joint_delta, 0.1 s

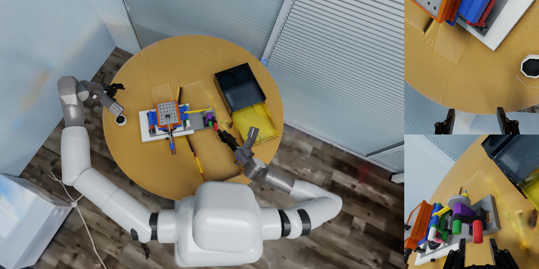R joints 16 53 -61 -121 88 -15 -30, 420 -59 91, 80 49 -36, 11 -70 -71, 37. L joints -97 53 100 -42 2 -56 -58, 587 440 206, 36 -27 -89, -62 65 -44, 65. Camera 38 52 1227, 31 -1 -95, -2 -100 0

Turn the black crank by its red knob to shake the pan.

R503481496519494500501501 L500500500500500500500501
